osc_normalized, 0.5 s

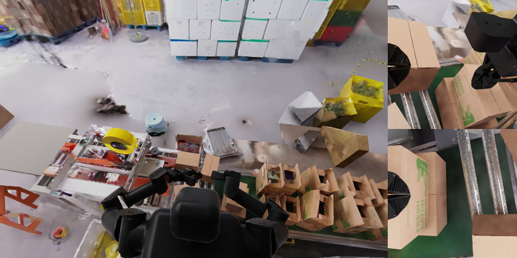R 366 -216 277, 0 -6 -100, 97 -23 1, 0. L 418 -14 349, 32 -71 -62, -77 18 -61, 0. Camera -78 -1 1472, 63 4 -78, 8 -100 1

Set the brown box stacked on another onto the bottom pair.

[0.010, 0.020, -0.554, -0.007, 0.006, -0.010, 1.00, -0.001, 0.007, -0.008, 0.001, -0.002, -0.005, 1.00]
